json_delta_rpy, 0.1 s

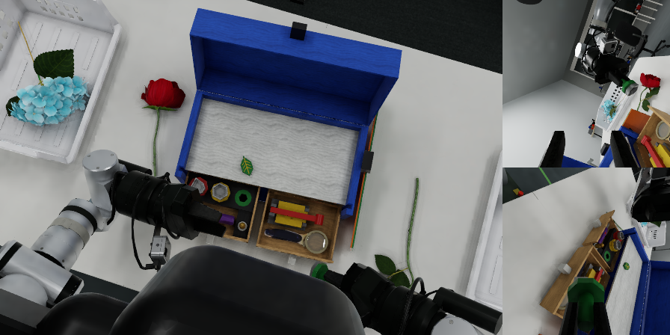R 183 -164 160, 13 78 -62, 50 48 72, 16. L 216 72 205, -4 -97 24, -37 -21 -91, 45. Camera 168 -9 1071, 19 6 -98, 30 -95 0

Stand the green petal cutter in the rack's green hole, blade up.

{"right": {"position": {"x": 6.2, "y": 41.7, "z": 19.2}, "rotation": {"roll": 6.7, "pitch": -1.7, "yaw": 2.4}, "grip": 0.00}}
